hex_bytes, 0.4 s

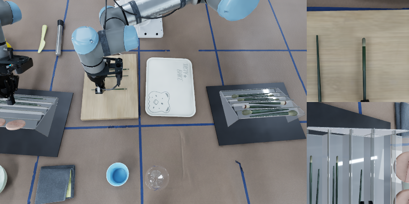R -496 707 305, -3 81 -59, -4 -59 -81, 9. L -174 766 401, -1 100 0, 6 0 -100, 3. Camera 808, 5 91 41, 100 -6 0

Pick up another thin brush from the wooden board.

80180E7CC800800800A387FD8067CE800800800FFF
